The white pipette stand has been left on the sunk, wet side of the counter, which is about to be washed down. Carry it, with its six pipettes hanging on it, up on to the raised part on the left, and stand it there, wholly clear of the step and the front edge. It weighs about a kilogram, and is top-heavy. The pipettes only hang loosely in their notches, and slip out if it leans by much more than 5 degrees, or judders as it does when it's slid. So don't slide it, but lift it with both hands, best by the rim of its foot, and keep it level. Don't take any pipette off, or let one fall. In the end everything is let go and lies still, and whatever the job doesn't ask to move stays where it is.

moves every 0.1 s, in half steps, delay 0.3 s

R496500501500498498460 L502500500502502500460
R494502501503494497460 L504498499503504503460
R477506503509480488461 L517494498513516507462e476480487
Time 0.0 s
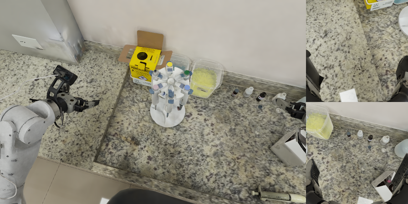C566 R611641318501560580600500499121e616653204 L437672338542559569586497449121e384678235

R464508504513470480480e510496465 L529490496522528511481e471478481
R454512504516464475492e508494463 L535494491525532516492
R452516504516462473500 L539494490530532515500
R448520503518460473500 L543490491532534515500
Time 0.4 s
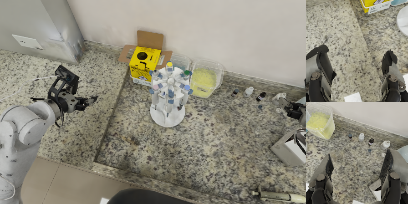C566 R607641319496556583599494509076e616654202 L439671338546555569582504442075e383677234

R450518503520460474500 L543492491530534515500
R452518504520462474500 L541492491532534513500
R452516504522462474500 L539492492532532513500
R448516505524462475500 L541494492532530513500
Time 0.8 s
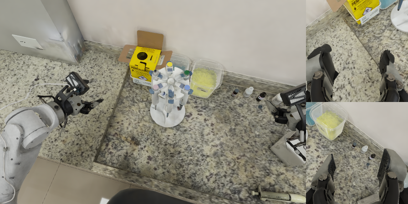C566 R595643320479544587587469537071e617654196 L449667337559544568561530427071e381675231

R450520505524464475500 L542492493532530511500
R448520505526464477500 L543490491533530509500
R448518505526464477500 L541488492535530510500e480476508
R448518505527464477500 L542488493537530510500e466460513
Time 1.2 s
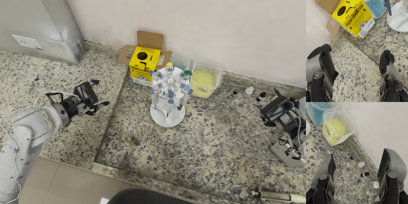C566 R586645321465535587569447549071e616656194 L456665336568536564543551425071e381676231

R445516506529464480500 L541496492536528512500
R447518507531464482500e495502521 L541496491535528510500
R445516506531464482500e498494526 L541490492537528508500e484472525
R450516505533466481500 L540490494540526507500e485470530
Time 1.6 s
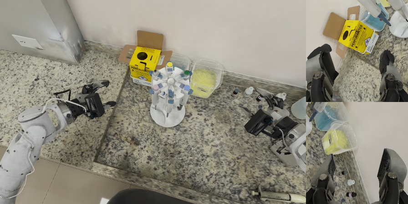C566 R575647322448525582544426551071e614660197 L464662334579525556523573436071e378672233

R447512507534466483500 L542492493540526507500
R447514507536466483500 L542492493540526507500
R447512507536466485500 L542488495540524505500
R447514507536468487500 L540488494538522502500
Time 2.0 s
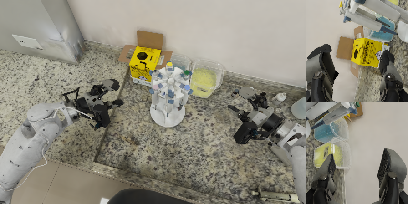C566 R563650322431514571521410539071e613661202 L473659333588514545508590456071e376668237

R449512507537470490500 L541488492539522500500
R460510506528476494500 L534490495531518501500
R470508506521482496500 L527492498523514499500
R483504504513490497500 L515494499515508499500
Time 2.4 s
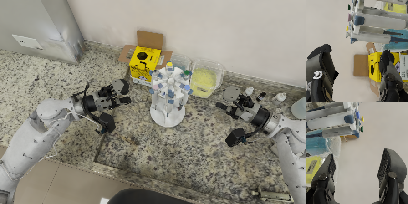C566 R551653323415504552503401512071e608663213 L483656331595504531499599488071e379667244

R491504504504496499500 L508500500506502499500
hold
hold
hold
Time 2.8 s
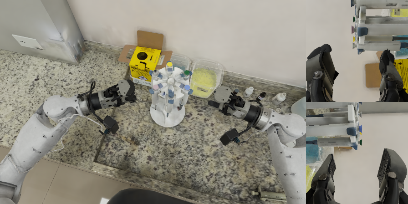C566 R548654324411500546501400502071e605664218 L486655330597501525499600499071e381668248

hold
R492500507 L505498505
R486500515500496498500 L510498508
R479498528500494500500 L513496517500496500500
R480496537500494500500 L514496521498492500500
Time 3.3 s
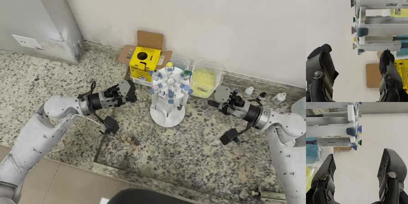C566 R547654324411500545501400502071e604664220 L487655331597501525499600499071e382669248

R475496540500492500500 L519494525500492500500
R472494543500492500500 L524494524500494500500
R462494541 L526496522
R455496535500496500500 L530496521500498500500
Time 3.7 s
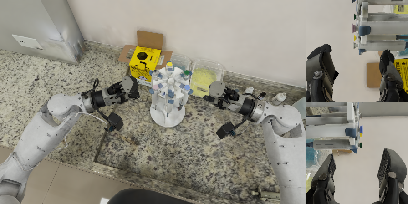C566 R543654329409501541500400502071e600663227 L489654334596501529499600499071e384670250

R454498525 L537498518
R459498518 L538498514
R475500511 L525500509
R480502508 L521500509
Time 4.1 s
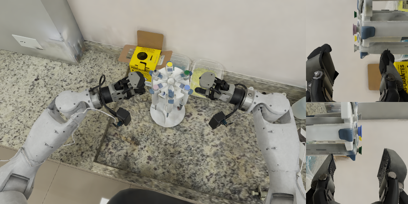C566 R536654337407501538500400502071e594660236 L495653338595501531499600499071e389672254

R482502508 L521500509
R480500508 L521500507
R484500507 L515500505
R486500507 L513502505
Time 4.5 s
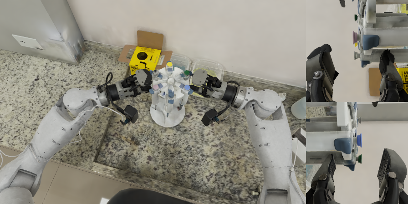C566 R530654339407501537500400502071e591660238 L500653340595501531499600499071e393673258

R489500506 L513502507
R490500506 L509500506
R491500504 L509500504
R489500506 L511502505
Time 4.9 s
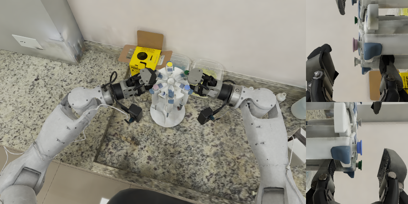C566 R527654340407501537500400502071e589660240 L504653341595501531499600499071e396673259

R493500505 L507502504
hold
hold
hold
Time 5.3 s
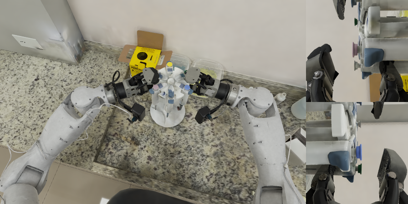C566 R525653341407501537500400502071e588660240 L505653342595501531499600499071e397674260

hold
R502498500 L500496500
R502494500 L502492500
R502490500 L502488500
R502488500 L502486500
R504488501 L500484500
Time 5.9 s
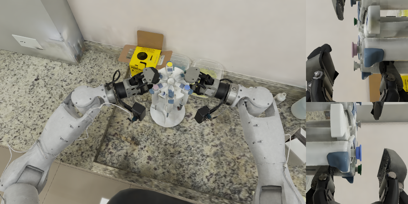C566 R525653341407501537500400502071e588660241 L505653342595501531499600499071e397673261

R504486501 L500484500
R502484500 L500482500
R502482498 L498478500
R502474498 L498470498
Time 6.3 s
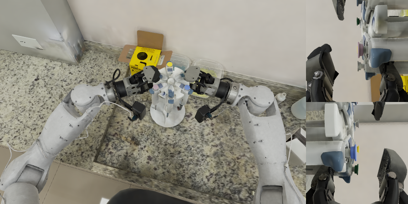C566 R525652341407501537500400502071e588659241 L506652342595502531499600499071e398673262

R502466500 L498462500
R502466500 L498462500
R502468500 L498466500
R500476498 L498474500
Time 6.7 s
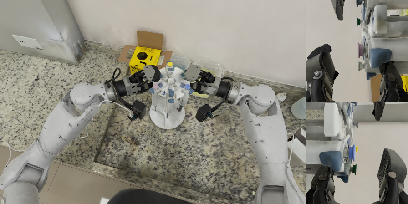C566 R525650341407503538499400503071e589658241 L506649342595503531498600497071e398672262

R500480498 L498480500
R502484498 L498484500
R502486500 L498486500
R502486500 L498486500
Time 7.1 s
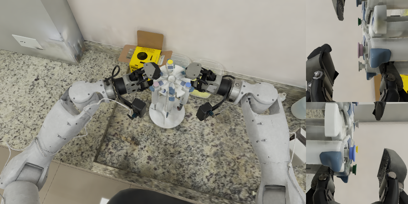C566 R525648341407502538499400503071e589657241 L506647342595502531498600498071e398672263

R500490500 L498488500
R500494500 L498492500
L498496502
hold
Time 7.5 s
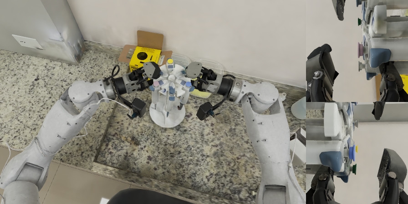C566 R525646341407501538499400503071e589657241 L506646342595502531499600498071e398672263

hold
hold
hold
R500498500 L498498500
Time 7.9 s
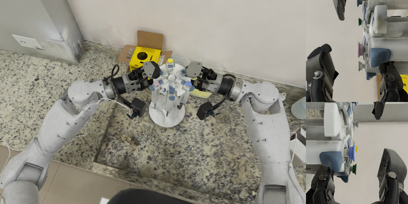C566 R525646341407501538500400502071e589657241 L506645342595501531499600499071e397671263

R498498500
R490496500 L490496500
R482496500 L482496498
R466494499 L466494499
R453496498 L454496496
R433496496 L435494496500498500500
R423496496 L423494496
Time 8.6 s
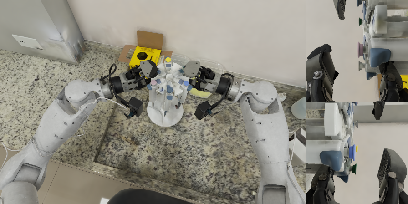C566 R523644341407501538500400502071e588657242 L503644342595501531499600499071e396671262

R408498492500496498500 L411496497
R399498492 L402496497500498500500
R395500493 L398498498
R393500493 L396500498
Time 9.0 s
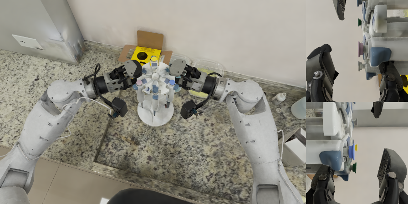C566 R510642341407500538500400502071e585659243 L490642341595500531500600499071e388668257

R393502493 L396504498498496500500e447458454
R392502491 L394504497e451456454
R392504491500496498500e452490522 L396510498
R392506491e450484524 L396510498
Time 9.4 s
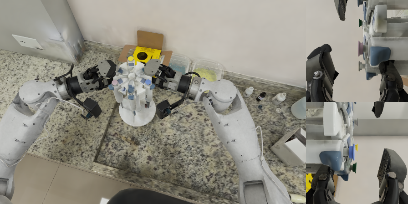C566 R487641340407501537500400501071e576659248 L467640340595499532501600500071e376661248

R391504493 L396508498
R391502493 L394506497498496500500
R393502491500498498500 L396506498
R393502491 L398506498
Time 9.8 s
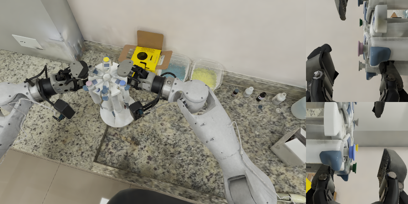C566 R466641339407501536499400502071e565658252 L446640339595499532501600500071e370655241

R401502493 L406506500
R410504493500496498500 L412506499
R426506492 L429508499
R438506495 L441510499498496500500e491478494
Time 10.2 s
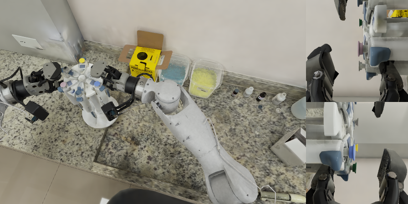C566 R446641338407502536499400502071e552655255 L426641338594499533501600500071e367652237

R458508497e471480504 L459510501e491480496
R468510497e483484502 L471514500
R482512498 L486514499
R490512498 L492514500
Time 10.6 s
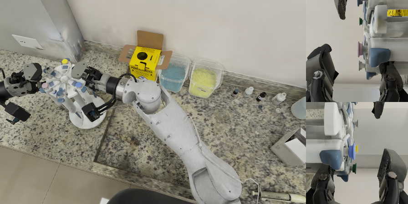C566 R434642338406501534499400502071e542652256 L414641338594499535501600500071e366649236

R496512499 L498514500
R498514500 L500514500
R498516498 L500514500e496490499
R497516497 L500516500e496488499
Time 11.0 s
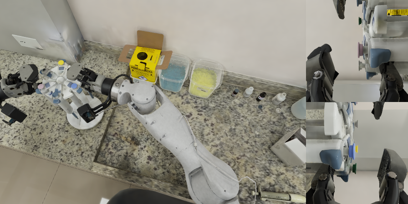C566 R432643337406502534499400502071e541651256 L412643338594499535501600500071e366648236

R497516497 L500518500
R497514497 L500518500
R497514497e505494503 L500516500
R497518497e505494503 L500516500
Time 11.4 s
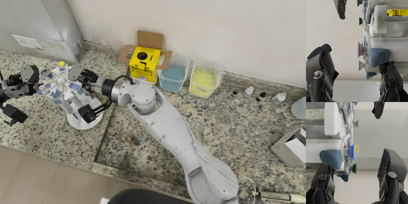C566 R432645338406502534499400502071e540651256 L412645338594499535501600500071e365647236

R500520500 L500518500
R502522500 L500520500
R502518500 L500518498e496490499
R500516500 L500516498e496490499
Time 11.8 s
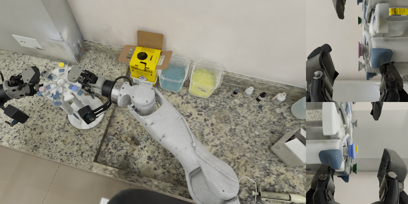C566 R432646337406501534500400501071e541651256 L412646338594499535501600501071e365647236

R498514500 L500518498
R498514500 L500516498
R498510500 L500514500
R500506500 L500512500
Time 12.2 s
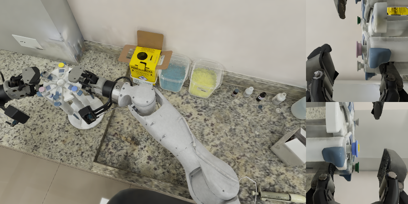C566 R432647337406501534499400501071e541651256 L412646338594498535502600501071e365646236

L500510500
L498506500
L498504500
hold
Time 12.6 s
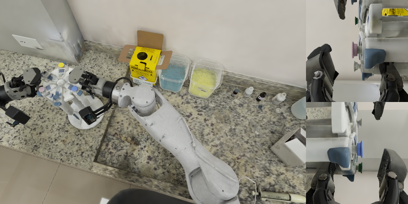C566 R432648337406502534498400501071e541651256 L412647338594499535501600500071e365646236

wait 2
R503500497 L498500498
R506500493 L495500495
R514500491 L486500491
R523500489 L478500489
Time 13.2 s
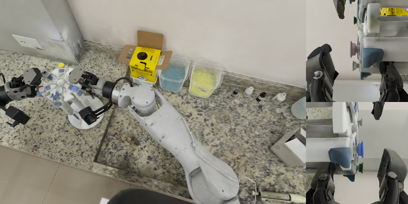C566 R432648337406502534498400501071e541651256 L412648338594499535501600499071e365646236

R533500489 L466500488
R540500486 L460500485
R546498486 L452500483
R551496482 L449500483500496498500e493488486
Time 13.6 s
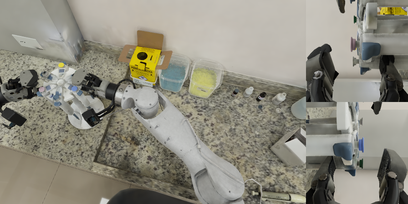C566 R435648335406502534498400501071e546653255 L409648336594499535501600499071e365646235

R551494482500500500540e561504493 L448500485500486498540e493496468
R550496484500500500540e557502492 L452504483500482502540
R539498488502500500537 L461502483500484500538
R531498490500500500518 L468498487500488498518
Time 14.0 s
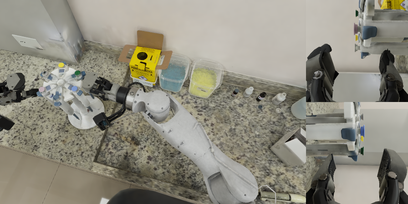C566 R444649332406503534498400502077e557656254 L399648333593498537502600500076e364646233

R520498492500500500508 L481498492500494498507
R513494497 L489500495
R506496499 L495500497e496490499
R502496500 Le496490499
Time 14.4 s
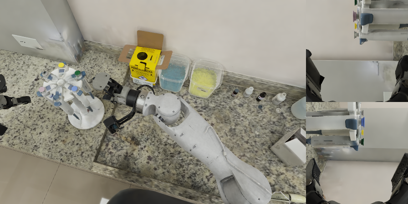C566 R452649330406503534497400501119e565657253 L392648330589499546502600499119e364648226

R502496500
R502496500
R502496500
hold
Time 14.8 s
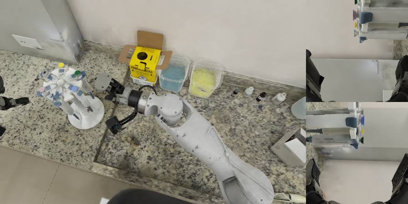C566 R453649330406503534497400501120e566657252 L391649330589499546502600499119e363647225

hold
hold
hold
hold
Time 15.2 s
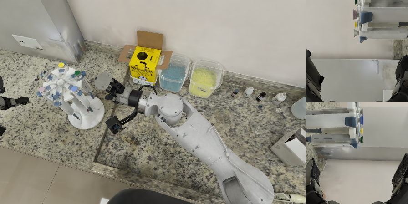C566 R453648330406503534497400501120e566657252 L391648330589498546502600499119e363647225

hold
hold
hold
hold
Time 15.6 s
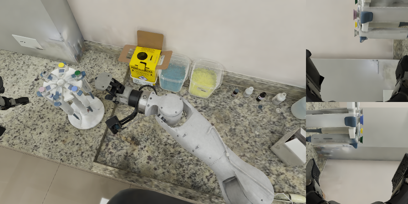C566 R453648330406503534497400501120e566657252 L391648330589498546502600500119e363647225

hold
hold
hold
hold
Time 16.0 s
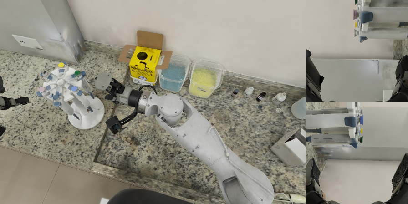C566 R453648330406503534497400501120e566657252 L391648330589498546502600500119e363647225

done
